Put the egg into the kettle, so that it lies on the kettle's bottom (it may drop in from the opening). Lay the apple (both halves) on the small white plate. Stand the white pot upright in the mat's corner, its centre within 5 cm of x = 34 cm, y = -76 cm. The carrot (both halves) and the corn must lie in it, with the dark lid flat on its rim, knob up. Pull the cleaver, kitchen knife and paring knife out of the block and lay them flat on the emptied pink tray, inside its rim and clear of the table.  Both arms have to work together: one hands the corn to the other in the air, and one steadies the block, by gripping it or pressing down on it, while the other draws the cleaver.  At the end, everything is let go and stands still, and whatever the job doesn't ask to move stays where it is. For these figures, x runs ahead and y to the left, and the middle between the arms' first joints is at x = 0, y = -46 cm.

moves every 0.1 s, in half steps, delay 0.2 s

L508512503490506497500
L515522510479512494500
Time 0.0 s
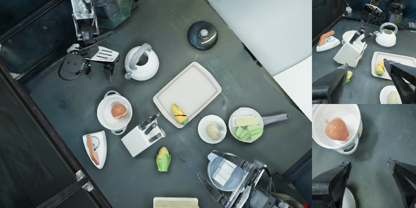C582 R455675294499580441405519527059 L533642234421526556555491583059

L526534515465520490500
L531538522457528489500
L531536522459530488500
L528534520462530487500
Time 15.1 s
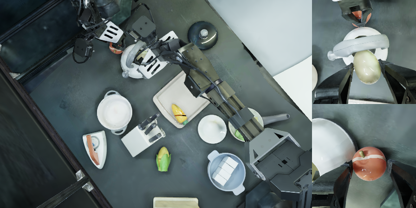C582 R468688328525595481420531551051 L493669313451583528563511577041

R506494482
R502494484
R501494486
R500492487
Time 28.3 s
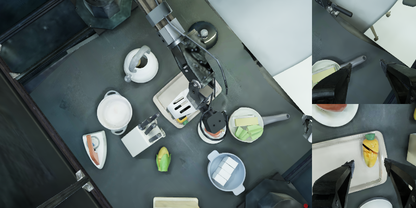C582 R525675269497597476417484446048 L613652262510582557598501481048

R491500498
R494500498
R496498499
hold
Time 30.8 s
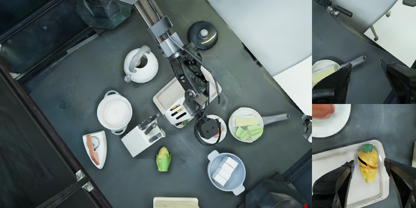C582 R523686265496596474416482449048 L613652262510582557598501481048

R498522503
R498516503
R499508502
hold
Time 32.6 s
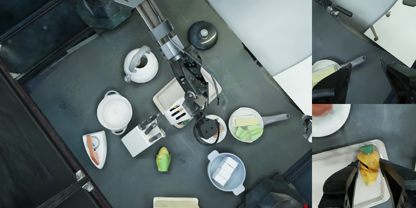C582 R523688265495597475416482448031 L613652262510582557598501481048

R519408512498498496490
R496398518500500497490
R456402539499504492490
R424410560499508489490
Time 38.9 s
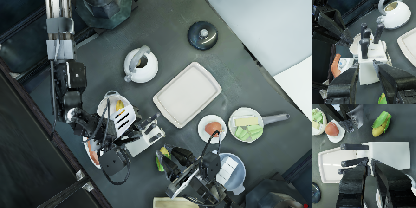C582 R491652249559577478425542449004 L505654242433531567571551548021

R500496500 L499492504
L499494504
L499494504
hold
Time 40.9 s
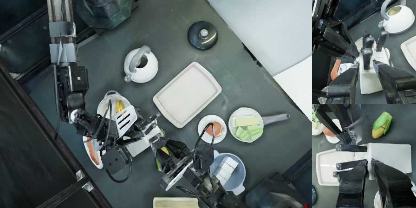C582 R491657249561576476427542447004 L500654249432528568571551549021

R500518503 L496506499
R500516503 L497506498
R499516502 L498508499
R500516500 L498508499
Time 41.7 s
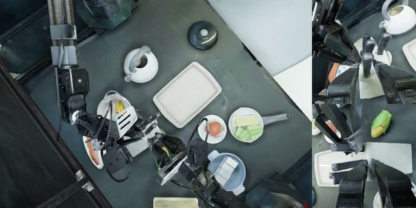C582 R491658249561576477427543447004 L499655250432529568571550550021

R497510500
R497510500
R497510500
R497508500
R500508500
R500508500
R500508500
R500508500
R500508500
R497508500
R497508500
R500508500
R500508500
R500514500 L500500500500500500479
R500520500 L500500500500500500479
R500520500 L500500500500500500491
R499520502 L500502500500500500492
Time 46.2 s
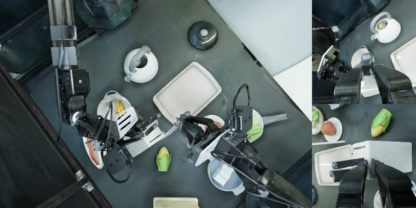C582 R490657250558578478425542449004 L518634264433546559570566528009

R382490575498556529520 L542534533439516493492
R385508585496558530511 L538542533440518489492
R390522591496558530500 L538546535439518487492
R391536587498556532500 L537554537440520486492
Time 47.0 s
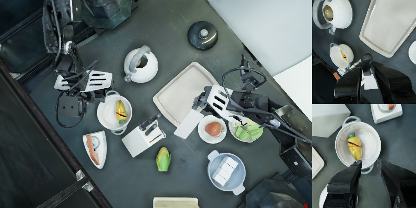C582 R455665276509590458401513507024 L531651275453585521576552461009

R492548481 L532584550445522477492
R497528488 L530594552446522475492
R499512494 L528600555447522473492
R498506499 L524592544461518479492
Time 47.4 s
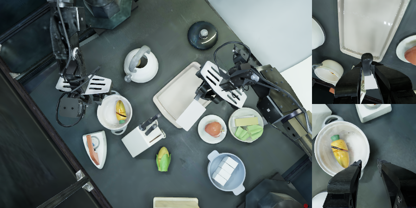C582 R453673274506590457401511509024 L536668284467594494575523438009

L519582530471514485492
L512560520486508492492
L505546509492504497492
L505530507
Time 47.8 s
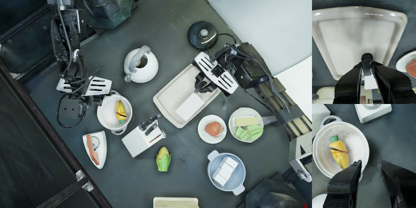C582 R453674274506590457401511510024 L539685289476594477571501429009

L502520507
L502506507
L503496505
L505490504
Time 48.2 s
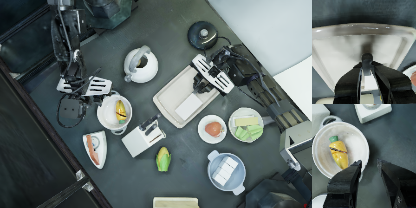C582 R453674274506590457401511510024 L539691290477594476571499429009

L505490504
L505488504
L503490502
L502490501
L499490502
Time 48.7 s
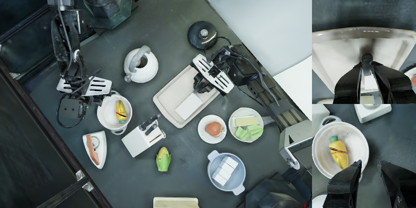C582 R453674274505590457401511510024 L539691290477594476570499429009

L500492500
L499492502
L499492502
L500496500
hold
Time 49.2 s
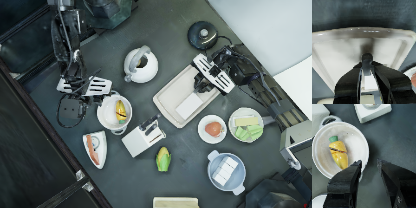C582 R453674274505590457401511510024 L539690290476594476570500429009

hold
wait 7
R503508487497500500500
R505516474
R506528469
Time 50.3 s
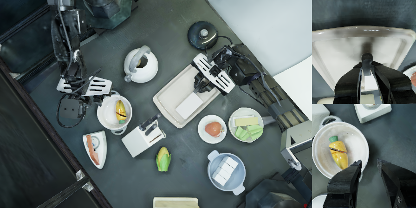C582 R453675273505590456401511510024 L539690290476594476570500429009

R509530466
R507534475
R504536482500498500500
R501522488
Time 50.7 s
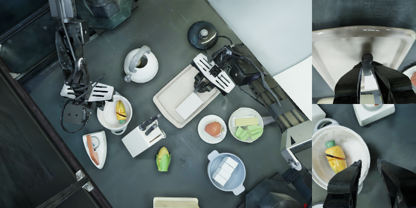C582 R453681270505590457401511511024 L539690290476594476570500429009

R502508491
R502496491
R501494493
R501494493
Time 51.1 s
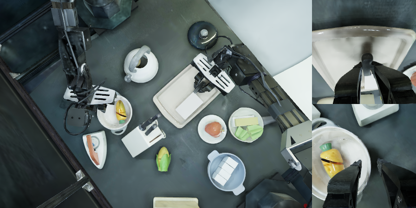C582 R453685270506591458401511511024 L539690290476594476570500429009

R501494493
R502494494
R501494493
R501496496
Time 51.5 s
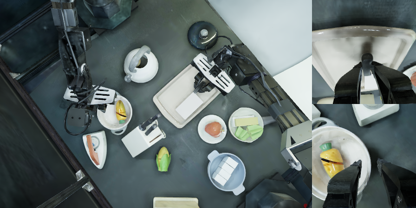C582 R453685269506590458401511510024 L539690290476594476570500429009

hold
hold
hold
R501500498498500499477 L500500500502502501514
R503502500500500500477 L500500500502500501508
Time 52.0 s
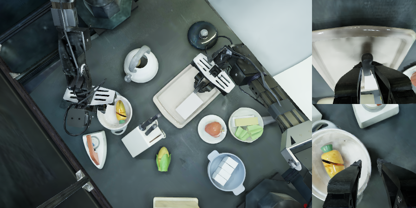C582 R453684269506590457401511510024 L539690290476594476570500429009

R498500499500500500490 L497486508504500501505
L496472518506500502500
L502460504504498501500
L509454489502496497500
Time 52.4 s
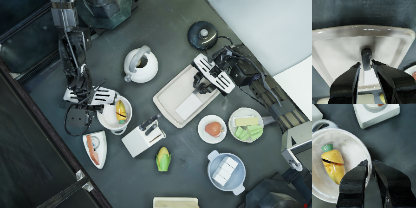C582 R454684269506590457401511509004 L539689291476594477570501429017

R498492499498500499498 L501444444509488495500
R498482499497500500498 L490440403516482490500
R492466504497504500498 L472436374521474489500
R490450510500506500498 L461442359523470487500
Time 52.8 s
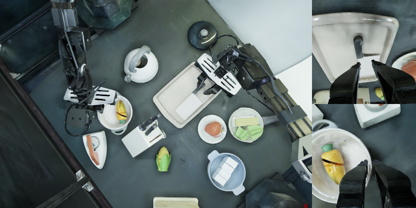C582 R454684269506590457401511509004 L541679284480596481573502431017

R460452535498520499498 L461450359526468487540
R431462558497532500498 L462456361526470487540
R408480575499542502498 L450466366527466485529
R401494580502546501498 L438474369528464484511
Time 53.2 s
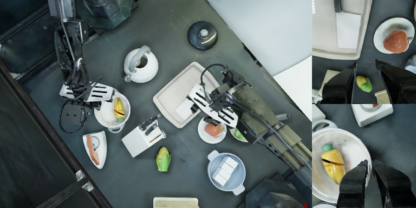C582 R449677273503590456402511518004 L534667259489599494584506445048

R398500575502550501498 L423490375530462481500
R393504568502554501498 L411500381530460481500
R391504564502554501498 L404516389532460479500
R390504561500554500498 L403524398532462479500
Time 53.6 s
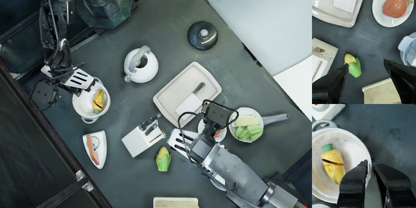C582 R432676285489590458412511546004 L522662237498599510593506465058

R399514557500552500498 L430554440522472485500
R405522552502548501498 L459578478513482490500
R439534538503530500498 L485578509505494494500
R469544526503516500498 L499570512502498494500
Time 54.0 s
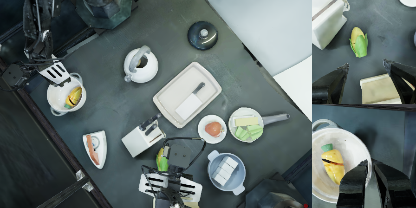C582 R414676293476589462431512572003 L508667224501597524598503482058

R489544517503506500498 L501548508502498494500
R497540513 L502534507502498494500
R499528514 L503526502499500494500
R499520514 L504522501499500494500
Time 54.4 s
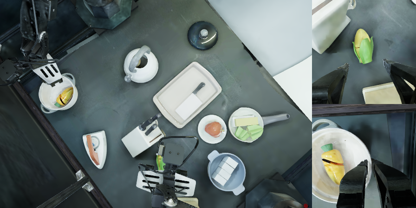C582 R410682294474589463436512576003 L508673225501597526598503483058

R499514514 L503522502
R499514514 L503522502499500494500
R499514514 L503516502
R500512516 L502508501
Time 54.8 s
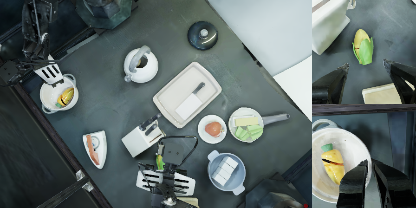C582 R410683294474589463435512575003 L508675225502597525599502483058

R500508510 L502504501
R499506507
R499504504
hold
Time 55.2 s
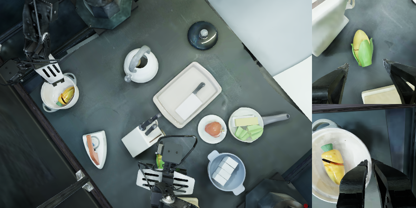C582 R410684296474590465436511576003 L508676226503597525599501483058

hold
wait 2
L501522508500502500500
L502544517501506498500
L501554521500506500500
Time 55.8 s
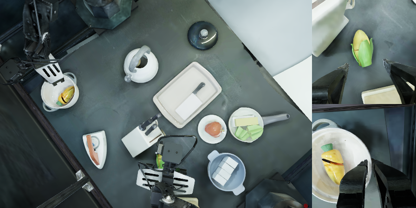C582 R410684296474590465436511576003 L508677226503597525599501483058

L502552520500506500500
L500548513
L501546506
L500528503
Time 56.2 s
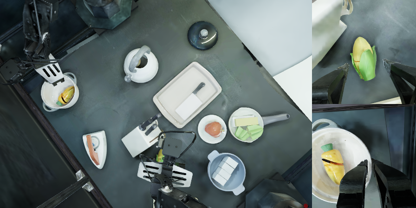C582 R410684296474590465436511576003 L508686229505597525598501479058

L499510502
hold
hold
hold
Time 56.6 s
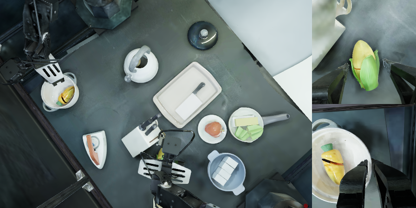C582 R410684296474590465436511576003 L508689230505597525598501479058

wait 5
R501498498500500500518 L500500500500498500460
R500500500501500498518 L500500500500498500460
R501500498501500498513 L500500500500498500473
L500500500500500500475
R500490497499500502500 L493488502500500503475
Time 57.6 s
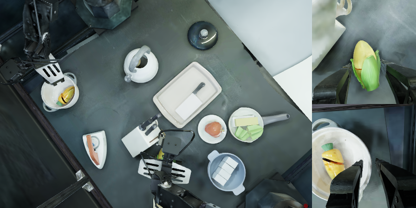C582 R410684296474590465437511577020 L508689230505597525598501479044

R500482497 L486474504501500506475
R510460503496498502500 L488450506502500507490
R522440507496496502500 L492426504502500507490
R547428514483496499500 L509412507500504520490
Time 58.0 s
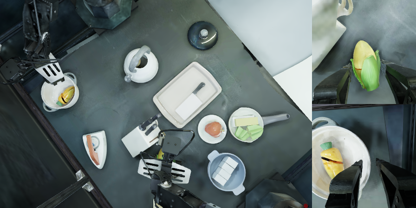C582 R410683297474590466437511577020 L508688230504597525598501479044

R570428517471498498500 L530410511495508532490
R596434520457496494500 L541414525498514547490
R613438518445494492500 L540418534501518557490
R616442515440490489500 L531424542506518561490
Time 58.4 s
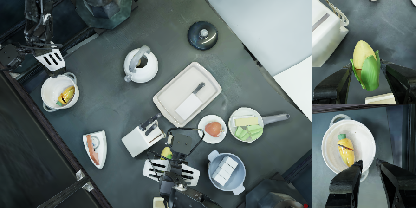C582 R420670300475584452436523574020 L512674232490596524595516475044

R614446516440486489500 L524426547510520561490
R609450517442484483539 L517432559514522560490
R607454516445480479539 L511434567517524556490
R604456513450478473525 L501438582521526555490
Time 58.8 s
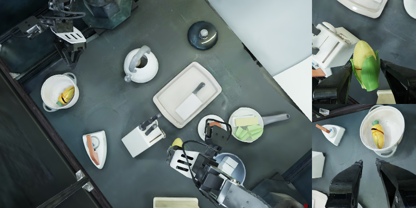C582 R440658302484561422435553554034 L517661241459585532579551466044

R604456513452474470506 L497440592523528554490
R605460512460472463500 L492442601526528551490
R607460510465470460500 L493444606530530549490
R608458511473468456500 L493446612534532544490
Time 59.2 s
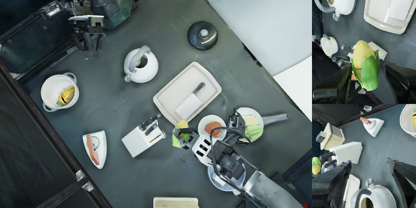C582 R458649304505534406441577524059 L518650256441563551551578463044

R610460513480466454500 L495448613535532540490
R613460515488466450500 L495446619536538539490
R614458516493466451500 L495438623539538538490
R618458515501468450500 L494438620541538532490
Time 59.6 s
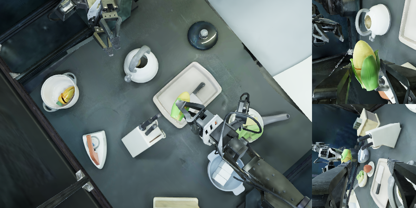C582 R477639306531513406465594501059 L517642276441535573523594473044

R624452511505470448500 L497440617542540528490
R610458490507478459500 L498452593534534522490
R594466472505486471500 L499462566526526515490
R561482462501496488500 L494474533517512508490
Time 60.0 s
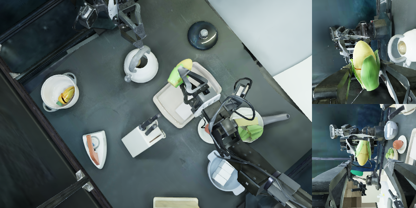C582 R497632309550502414497600500059 L517633295456507590501600493044

R543490465 L493484512508504503490
R526494477 L490488503
R514496488 L492490501
R506496492 L490490500
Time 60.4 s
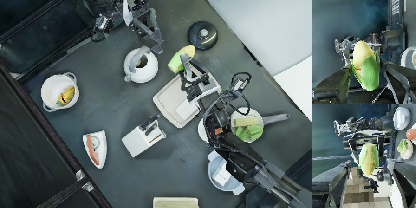C582 R505630303552500415502600501059 L518631300462501592498600498044

R504496495 L490492500
R504496495 L493492499
R504496495 L496496499
R502496497 L496498499
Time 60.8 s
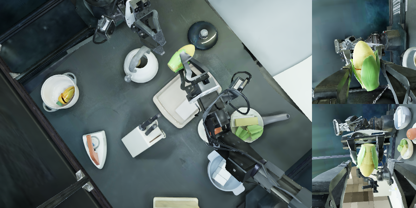C582 R505630303552500415502600501059 L517630300462501592498600498044

L497498498
L497500498
hold
hold
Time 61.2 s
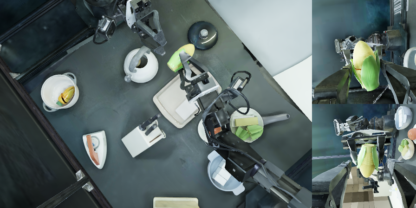C582 R506629302552500415502600501059 L517630300462500592498600499043

hold
R510502480
R520502462499498502500
R524500453
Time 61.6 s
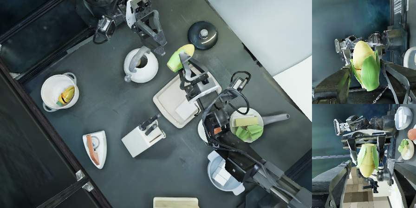C582 R506629302552500415501600500059 L517630300462500592498600499043

R524500453
R525498459
R524496463
R516496477
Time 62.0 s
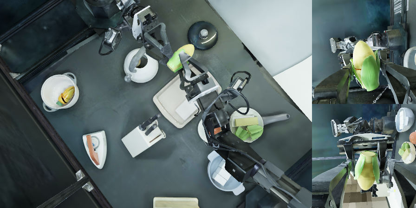C582 R511630293552500415500600500059 L517630300461500592498600499043

R507496491
R501496498500498497460
R500496500501498496460
R500496500500500497474
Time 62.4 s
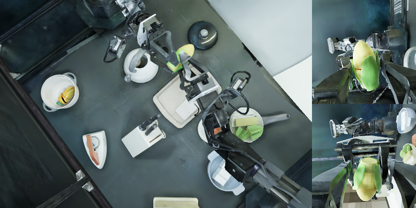C582 R513630290553500415500600500045 L517630300461500592498600499043

R499498502500500497483
R500498503498500499484
R500500503500498500485
hold
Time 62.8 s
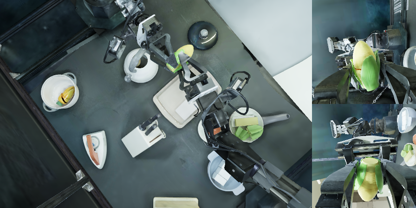C582 R512630290553500415501600500034 L516630300461500592498600499043

hold
hold
hold
hold
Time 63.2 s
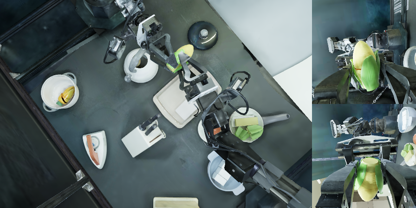C582 R513630290553500415501600500034 L517630300461500592498600499043

L501500498500500500516
L501500498500500500516
L503500492500500500513
R500504500 L510500485
R500508510 L520500465
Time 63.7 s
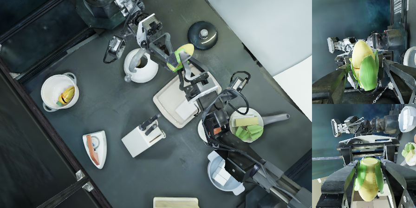C582 R513629290554499416501600500034 L517630300461500592498600499058

R498508519 L525498446
R477510525502500507490 L518504422505496491500
R456508527500504513490 L508514407506490482500
R419524510502512532490 L494526401510482467462
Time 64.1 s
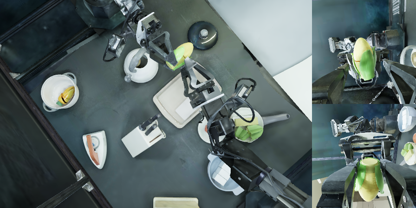C582 R512630293554500416501600500033 L520630292461500592500600500058

R392538491506516548490 L486536405513476457462
R378548480511522557490 L481544408514474453475
R376552479514524562490 L478546411516472451493
R386554484520522562490 L474548411514472450500
